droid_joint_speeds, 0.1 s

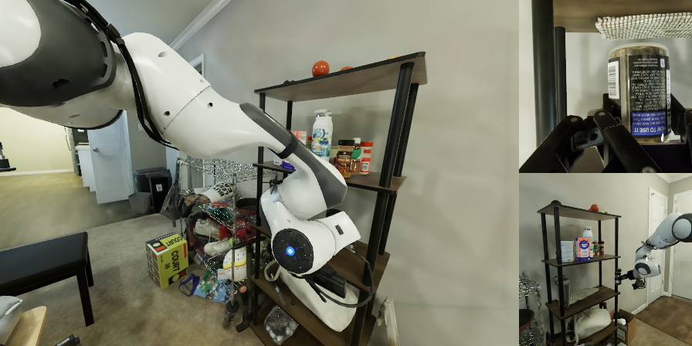R joints -7 39 -11 -94 128 144 -134, 813 -178 -168, 92 19 -35, -19 98 2, 51. Camera 289 -379 124, 67 71 -20, 73 -68 5

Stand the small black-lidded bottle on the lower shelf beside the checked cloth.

[0.05, 0.29, -0.01, 0.34, 0.15, 0.13, -0.01, 0.87]
